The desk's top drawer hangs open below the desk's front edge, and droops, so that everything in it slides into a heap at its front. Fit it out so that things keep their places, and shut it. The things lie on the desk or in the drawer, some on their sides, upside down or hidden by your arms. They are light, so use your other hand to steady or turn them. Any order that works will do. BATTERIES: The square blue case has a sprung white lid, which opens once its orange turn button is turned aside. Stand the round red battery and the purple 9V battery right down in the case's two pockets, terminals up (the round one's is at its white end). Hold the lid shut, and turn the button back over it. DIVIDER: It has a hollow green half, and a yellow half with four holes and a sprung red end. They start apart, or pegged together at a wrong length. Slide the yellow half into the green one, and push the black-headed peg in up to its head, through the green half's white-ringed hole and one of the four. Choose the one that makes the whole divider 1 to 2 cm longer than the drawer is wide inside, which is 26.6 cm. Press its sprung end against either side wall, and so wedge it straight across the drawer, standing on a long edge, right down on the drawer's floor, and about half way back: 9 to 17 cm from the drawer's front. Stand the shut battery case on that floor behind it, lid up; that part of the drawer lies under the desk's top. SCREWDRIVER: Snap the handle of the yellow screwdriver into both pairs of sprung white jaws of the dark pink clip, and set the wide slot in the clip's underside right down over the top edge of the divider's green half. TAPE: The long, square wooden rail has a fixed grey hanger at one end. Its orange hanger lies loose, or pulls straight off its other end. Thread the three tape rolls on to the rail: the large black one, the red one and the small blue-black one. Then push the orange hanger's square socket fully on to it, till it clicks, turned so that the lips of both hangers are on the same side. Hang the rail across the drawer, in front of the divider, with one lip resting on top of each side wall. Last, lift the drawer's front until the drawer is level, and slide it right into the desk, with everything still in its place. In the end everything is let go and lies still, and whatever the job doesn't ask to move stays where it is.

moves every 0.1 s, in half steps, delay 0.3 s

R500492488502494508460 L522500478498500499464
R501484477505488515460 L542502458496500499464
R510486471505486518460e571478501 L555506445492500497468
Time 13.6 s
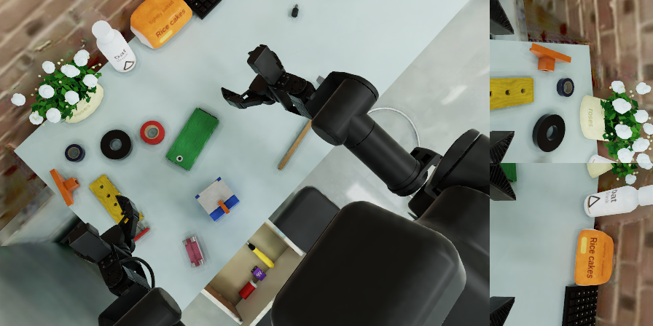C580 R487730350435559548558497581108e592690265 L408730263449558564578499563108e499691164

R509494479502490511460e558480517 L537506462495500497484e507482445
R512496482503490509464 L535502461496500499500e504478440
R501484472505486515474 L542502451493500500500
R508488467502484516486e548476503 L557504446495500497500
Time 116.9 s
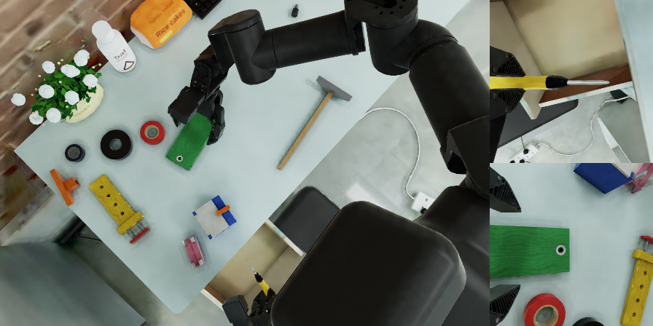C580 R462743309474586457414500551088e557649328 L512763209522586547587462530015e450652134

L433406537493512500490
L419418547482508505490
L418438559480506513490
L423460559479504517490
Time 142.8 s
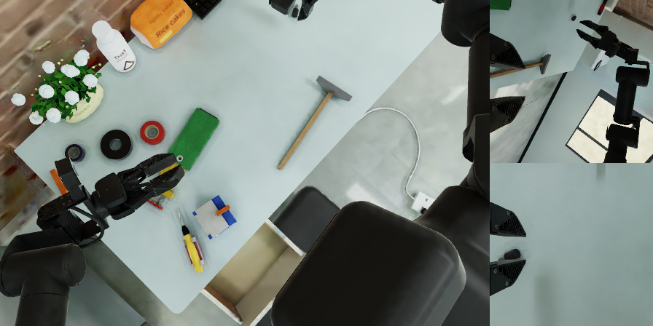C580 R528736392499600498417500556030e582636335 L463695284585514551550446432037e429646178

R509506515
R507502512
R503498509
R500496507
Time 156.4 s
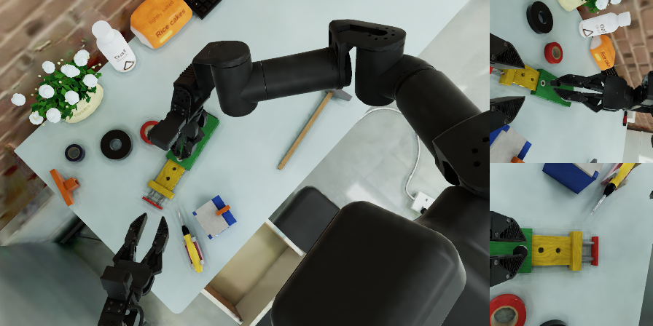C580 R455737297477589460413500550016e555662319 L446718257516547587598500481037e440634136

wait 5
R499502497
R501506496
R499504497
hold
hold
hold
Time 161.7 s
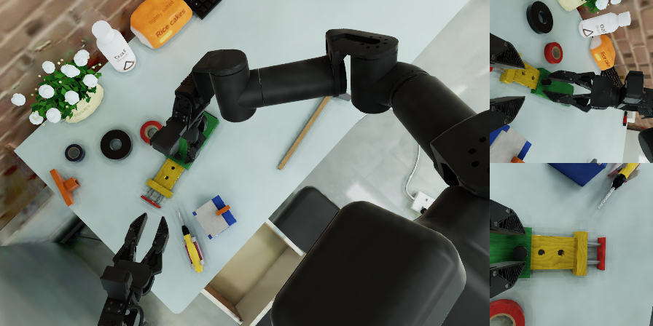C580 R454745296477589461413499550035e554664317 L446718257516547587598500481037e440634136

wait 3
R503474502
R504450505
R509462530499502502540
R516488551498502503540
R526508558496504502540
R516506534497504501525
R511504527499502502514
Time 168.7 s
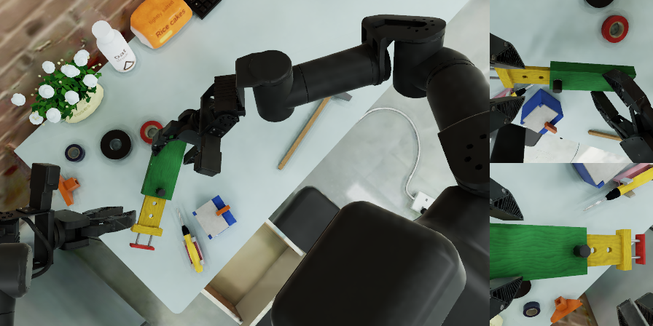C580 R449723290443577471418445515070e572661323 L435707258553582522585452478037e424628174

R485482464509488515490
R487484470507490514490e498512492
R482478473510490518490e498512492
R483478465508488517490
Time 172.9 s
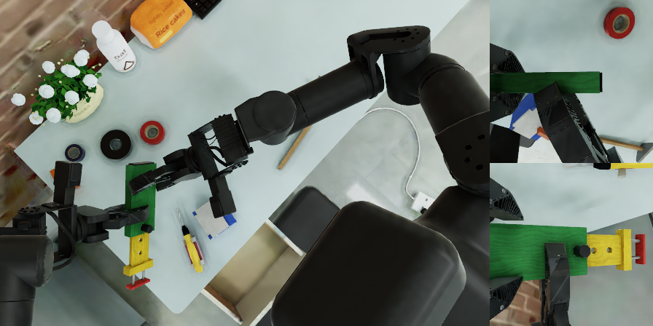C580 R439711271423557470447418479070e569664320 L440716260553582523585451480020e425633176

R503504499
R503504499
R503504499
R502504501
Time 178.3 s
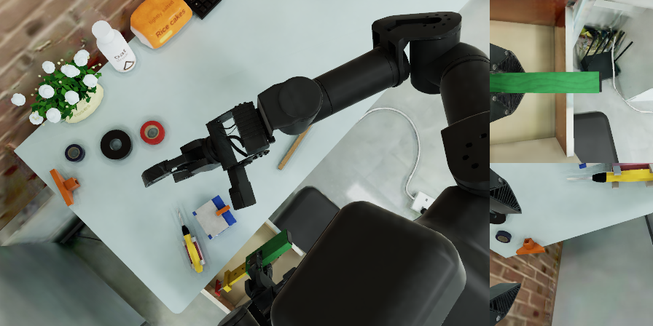C580 R448703274423556470448417479085e579659324 L508788232502584555567539437020e460678157

L498514503502498501490
L498514503
L501514503
L498514503
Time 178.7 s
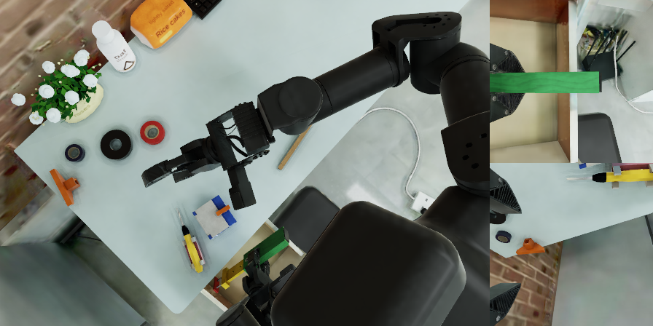C580 R448703274423556470448417479085e579659324 L507792233501584555568540438020e461679157

L501508503
hold
hold
hold
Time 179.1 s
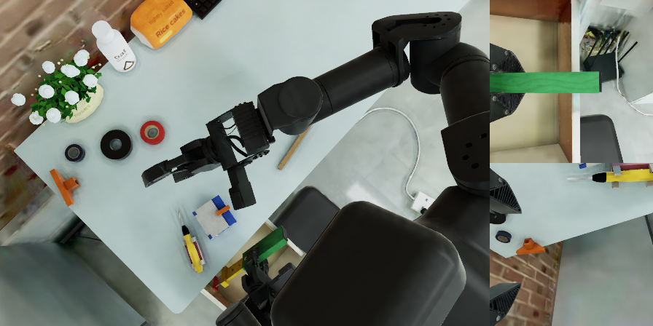C580 R448703274423556470448417479085e579659324 L506794234501583555568540438020e463680158

hold
L494508491
L485516483
L483514482
L484510485
L487508487
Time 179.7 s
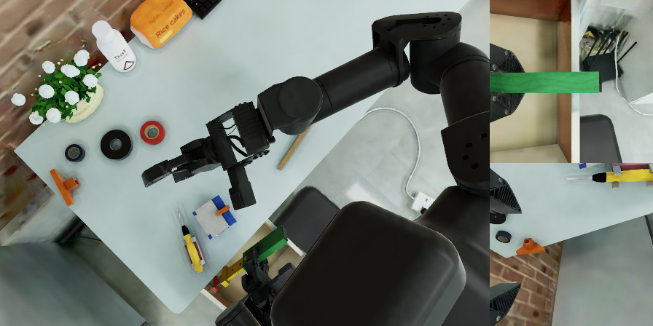C580 R448703274423556470448417479085e579659324 L505795233501583556568540439020e463680158

L484510485
L486508488
L483508486
L480510482
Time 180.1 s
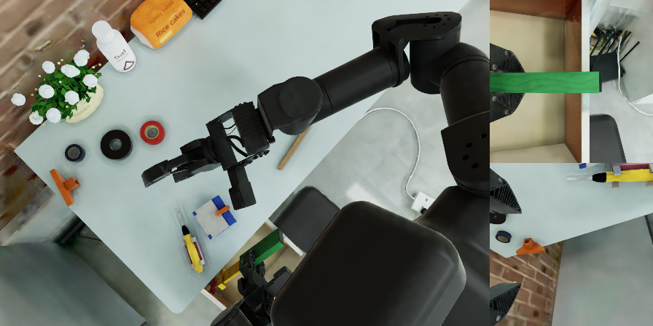C580 R448703274423556470448417479085e579659324 L503797231502583556568540439020e462679157

L477512480
L475512479
L479510481
L483508486
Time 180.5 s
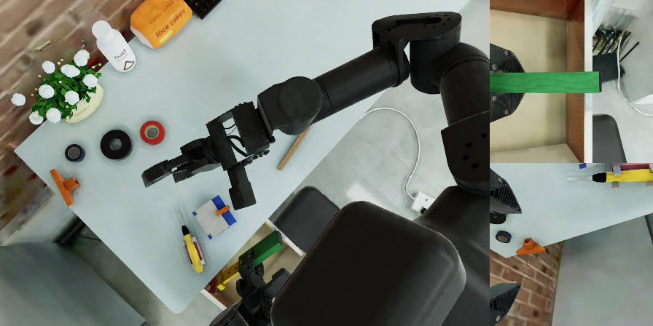C580 R448703274423556470448417479085e579659324 L502798230502583556568540439020e462679157

L484506487
L486506488
L486506488
L486506488
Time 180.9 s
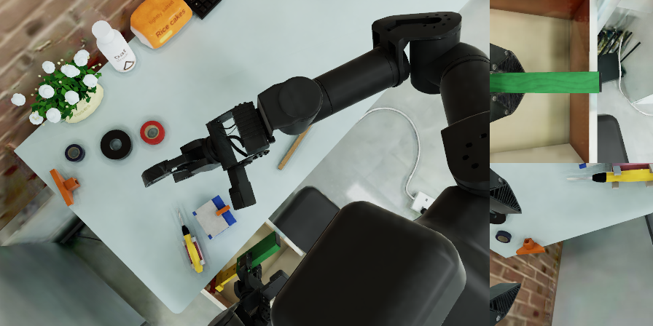C580 R448703274423556470448417479085e579659324 L501798229502583556568540439020e461679157

L486506488
L486506488
L486506488
L486506488
L489506491
L491504492
L493502496
L495502497
hold
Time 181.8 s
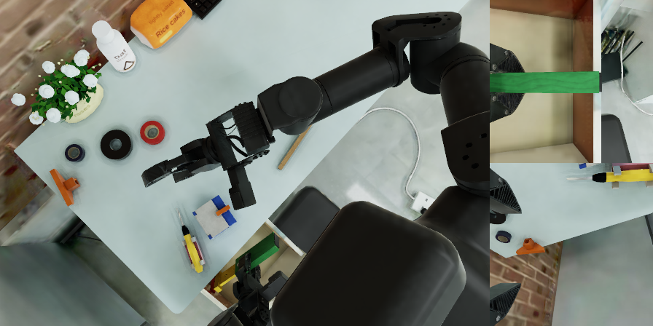C580 R448703274423556470448417479085e579659324 L500799229502583556568540439020e461679156

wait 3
L496504499497500501490
L496508499496498502490
L496508502495496504490
L498508503497496505490
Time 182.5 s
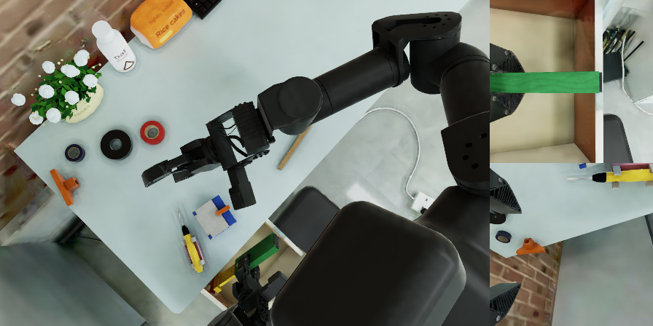C580 R448703274423556470448417479085e579659324 L500799228501583555568540438020e461679156

L499506504498498503490
L502506504496498502490
L499506504496498502490
L499506504496498502490
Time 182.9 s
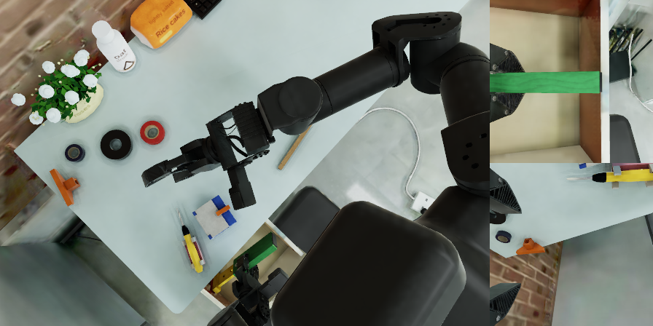C580 R448703274423556470448417479085e579659324 L499801228498585553568540438020e462680158

L498510506494496506490
L497514508493494507490
L497516508492494509490
L496518507491494511490
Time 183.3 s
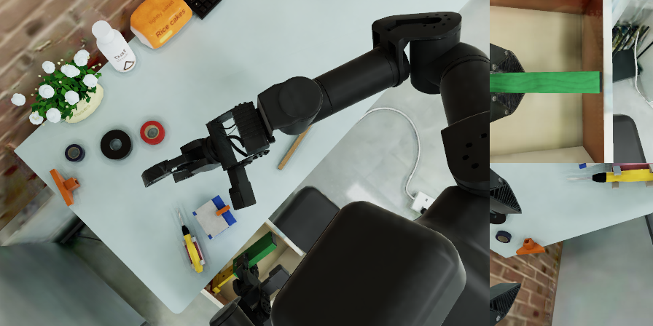C580 R448703274423556470448417479085e579659324 L498802229495587550568539438020e463681160

L496518507491492511490
L496518507490492508490
L496518507490494508490
L497518508489494509490
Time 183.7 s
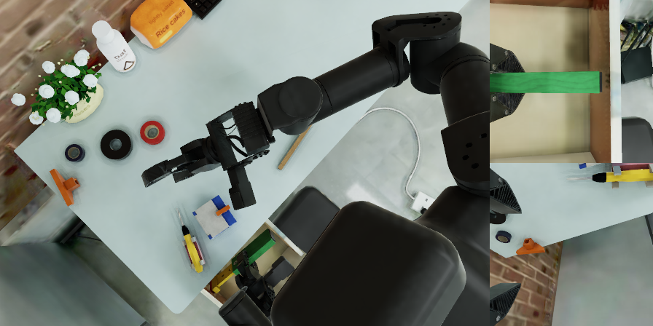C580 R448703274423556470448417479085e579659324 L497806230488589544568540438020e468684164

L499518509491494511490
L499518509492494509490
L499518509489492509490
L501516510490492508490
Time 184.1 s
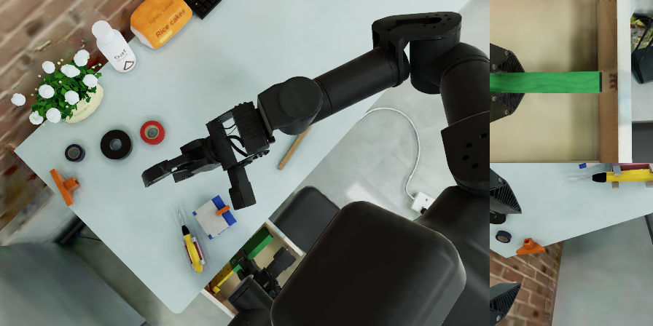C580 R448703274423556470448417479085e579659324 L496810231480591536568540438020e473688170

L503510509495496504490
L506506509
L509504511499498502490
L511502512
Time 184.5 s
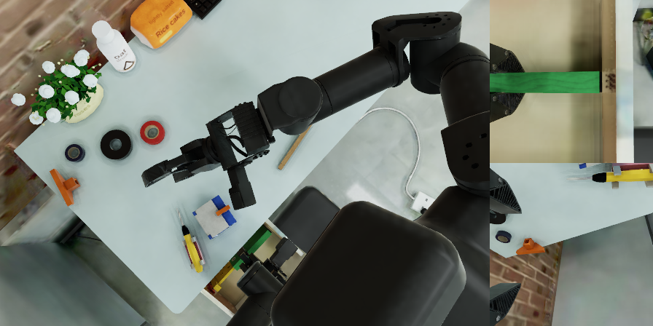C580 R448703274423556470448417479085e579659324 L495813232473592529568540438020e480690176

L509500508500500500507
L505500503
L505500503
L505500503
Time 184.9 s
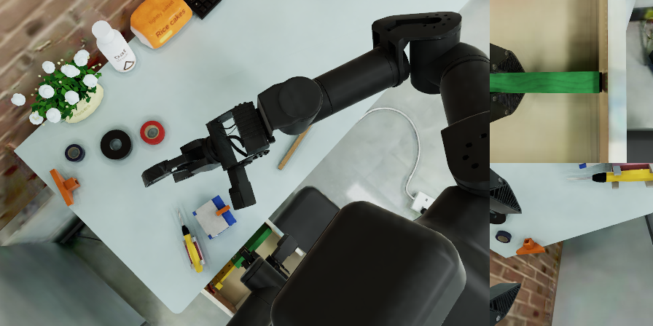C580 R448703274423556470448417479085e579659324 L495814234471592527568540438020e482691178

L507500504
L506502506
L506504506
L503506507
L503506507
L504504508501500498530
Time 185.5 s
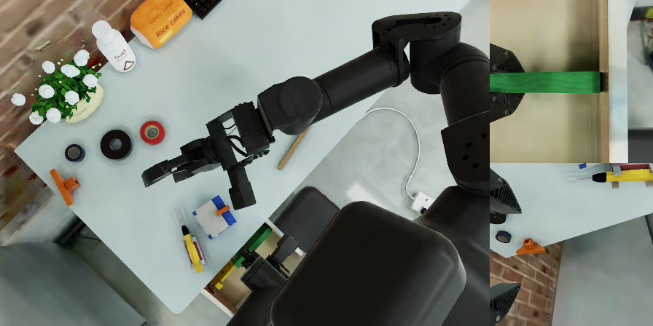C580 R448703274423556470448417479085e579659324 L495814233471592527568540438020e483691179

L506500509501500498530
L511496512504500498524
L516496513504500498509
L516496513
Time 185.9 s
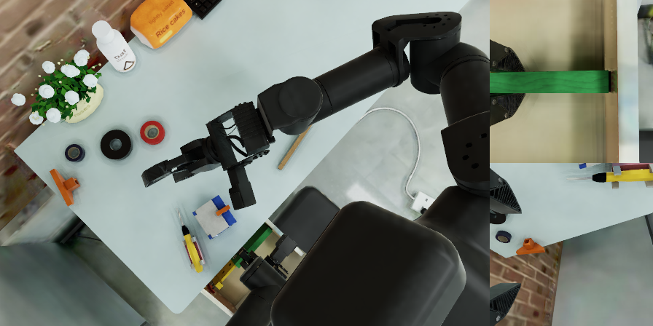C580 R448703274423556470448417479085e579659324 L494816232470592526567540438034e483691179

L516498513
L516498513
L517496514
L517496514
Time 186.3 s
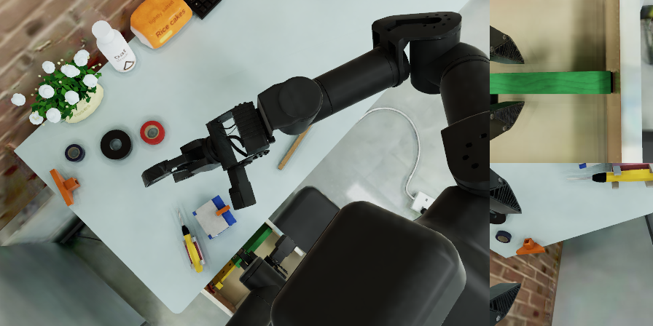C580 R448703274423556470448417479085e579659324 L493816232470592526567540438049e483691179

L517496514
L517496514
L517496514
L517496514
L512498510
L507498507
L502498504
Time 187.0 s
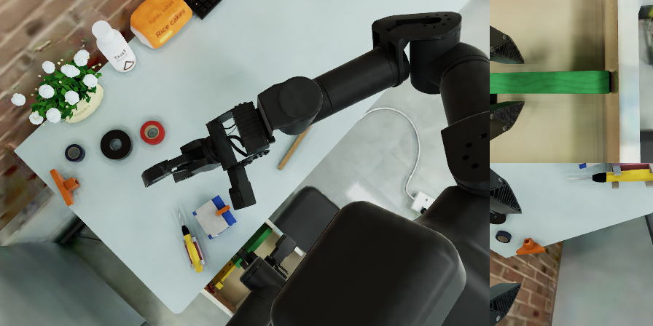C580 R448703274423556470448417479085e579659324 L494816233470592526567540438050e483691179

hold
hold
hold
hold
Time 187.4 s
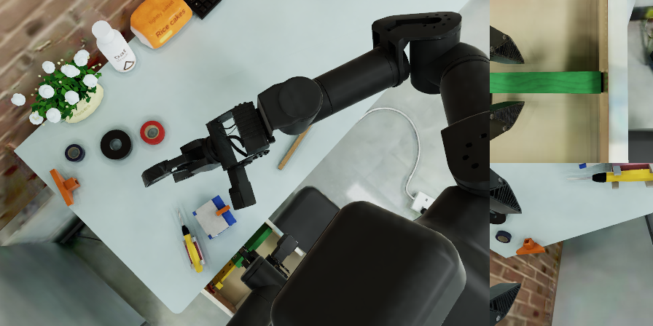C580 R448703274423556470448417479085e579659324 L495815234471592527568540438050e483691179

R526508515494504494460 L509476494
R551516529488508490460 L516450487
R545516530491506492460 L520458487
R547516526491506492474 L520456484503500495500
R555516529488506490486 L518446476506500494500
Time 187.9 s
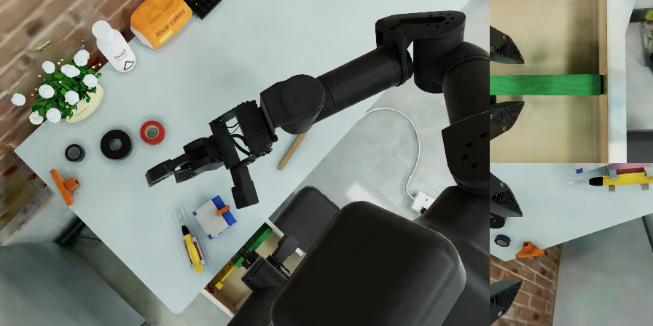C580 R451704275424558470445418483069e581658325 L496812233470591527567540438050e482691177

R545514527491504492494 L514458478505500496500
R542512527493504493500 L513460473512500489540
R549514527489506491500 L508450462521500483540
R546514528492506490500 L502456453519502486537
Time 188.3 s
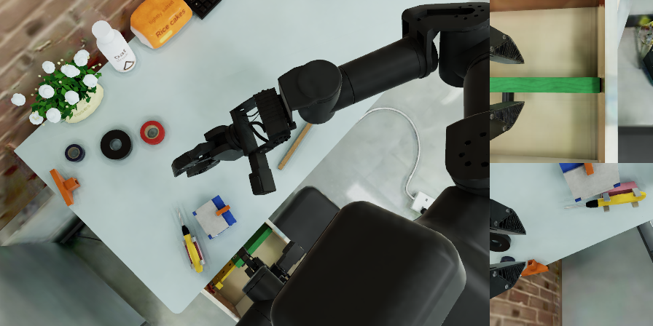C580 R461708281427560468439421491035e591654326 L498802230472591530568541439050e477689169

R549514527494504491500 L509456458520502484519
R558516531492504490500 L510450456527502482508
R546516528494504491500 L503464456518502488500
R546516528494502491500 L505464456516502487500
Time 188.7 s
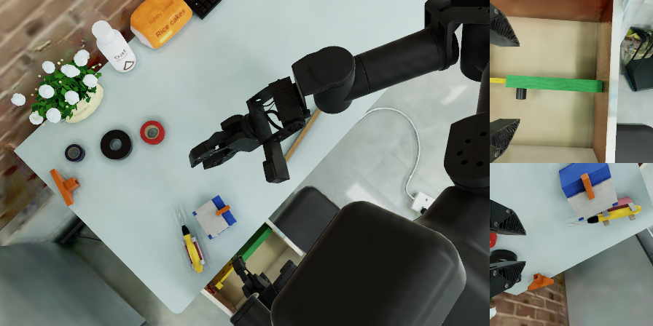C580 R470711286430563467434425499034e597649326 L500793224481589542572542445091e469682155

R555516529492502490500 L507448464527502482500
R544516531497502491500 L500464457516502487500
R545516530497502491500 L498462460516502487500
R554516531492502490500 L498444470525502483500
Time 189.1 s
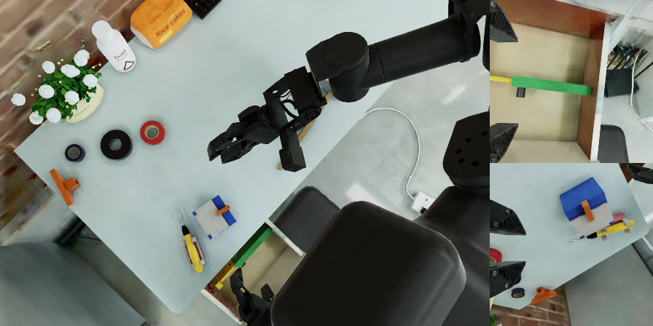C580 R480714291433565464429430504034e604643327 L500783217491581557576543451096e461671143

R545516530496502492500 L491462463517502489500
R545516530498500492500 L490460467517504489500
R553518528495498489500 L490442475526504486500
R548518529497500491500 L485456471518504490500e494464477
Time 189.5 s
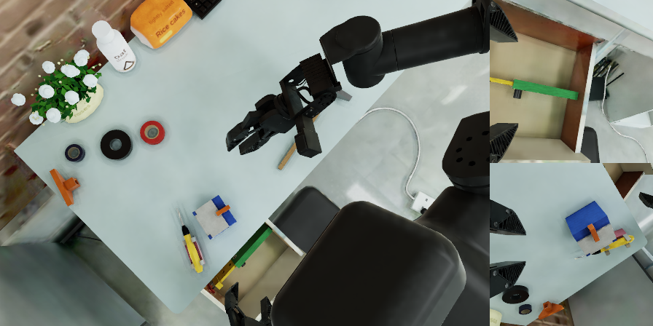C580 R490717296437568462425435508034e608638326 L500774210500572569580542456096e456660135

R546516528497500491500 L483454479518504490500
R552516527495500489500 L481440485522504488500
R548518529498500489500 L479448481520504492500
R546518525498502489500 L476446493519506493500
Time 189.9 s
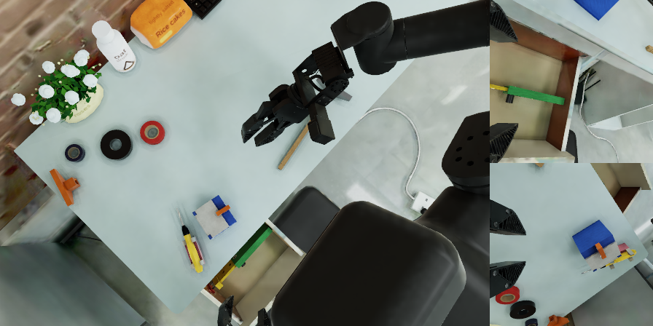C580 R499720301442570459421439509034e611635326 L498763206508560580582541461096e454653131

R548516525495504489500 L472440499520508492500
R552518527494504487500 L466436501519506493500
R533512519497502491500 L477462502509504497500
R530510517497504491500 L479466517501506498500
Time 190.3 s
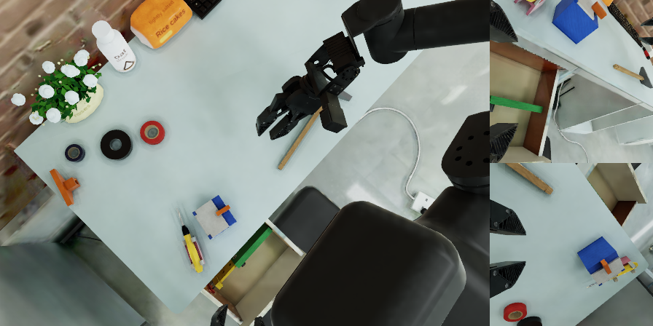C580 R508723306446573458417445511034e613632326 L495750204516546587584541464096e452648129

R540512519496508488500 L477454535498510496500
R550516526495510485500 L466442545499512497500
R534512518495506489500 L477460531500508500500
R536512519493508488500 L480474542491506503500
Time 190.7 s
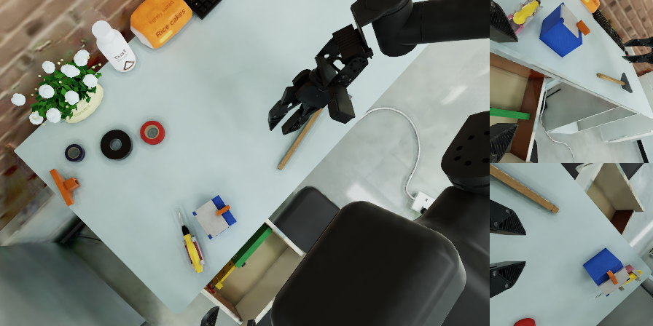C580 R515725310451575457414452515034e614630325 L491742206522542588583539461096e450642128

R547514524492514483500 L483478556479510503500
R550516526493514481500 L477468564483510503500
R552518530493518478500 L480474566480512506500
R557520533490522475500 L484484568471512507500
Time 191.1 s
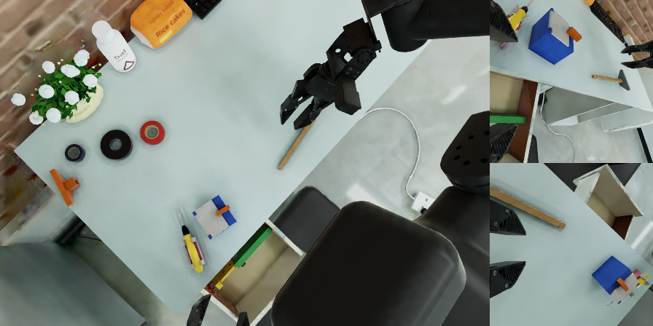C580 R523727314455578456411461523034e616628325 L487735213528548583580536453096e447633127

R542514523493514481500 L487482556484508506500
R539512521493516481500 L490482556484508506500
R546514525491524477500 L488494562471512507500
R536510519494516484500 L492482559485508505500
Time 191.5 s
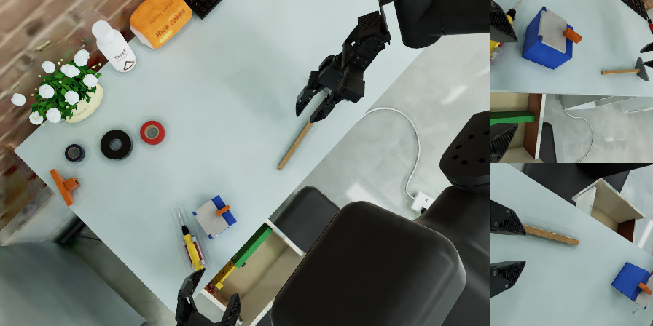C580 R533731320462581457410477536034e618625324 L483732225532563571575529441096e446628127

R535510516494516484500 L490480558485508505500
R542512523491524477500 L489494557471512507500
R534510518495516482500 L491482561486510507500
R511504505499504494500 L490482556487508506500
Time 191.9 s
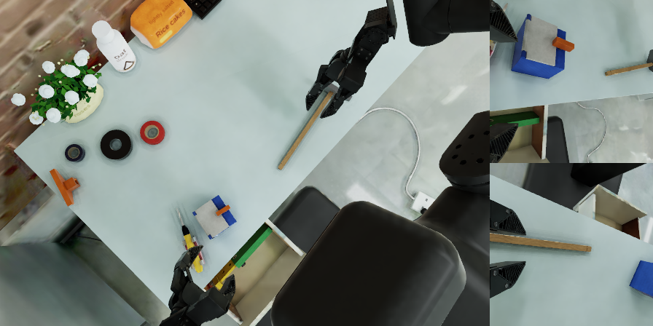C580 R539733324466584457413490548034e619623323 L481732234533575557570521432096e443632131

L489494546478508505500
L492484559484508506500e485564574
L494490534492504504500e496540543
L497494527493502500500
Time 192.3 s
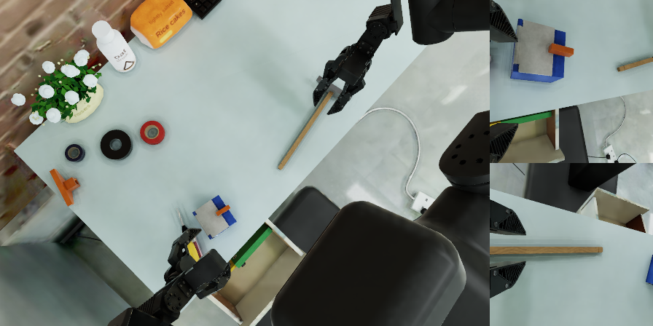C580 R544734326470585457417499556034e619622323 L479731243533585541565511425096e439642141

L497500519487504501500
L495496530491504503500
L496498521493504503500
L495498518493504503500
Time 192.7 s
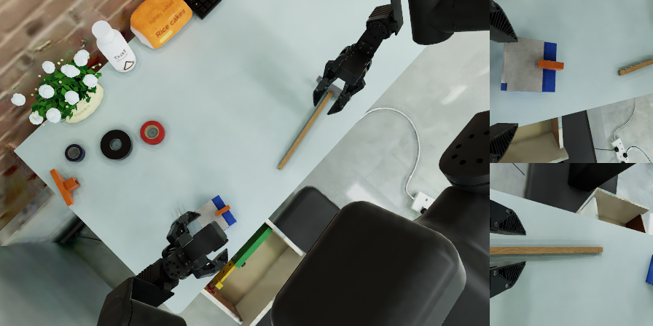C580 R544734326470585457417499556034e619622323 L478730249533589532562506422096e437650152

L497498515492504502500
L496498517494504501500
L495500516494502501500
L498500511
